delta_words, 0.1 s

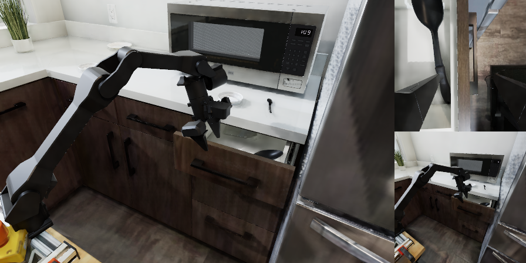R 53 422 619, 31 93 -21, -47 -4 -88, 82. Camera 391, 1 53 85, 100 -2 0

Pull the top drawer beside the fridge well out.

R right 11 down 31 near 3 ccw 1 open 1
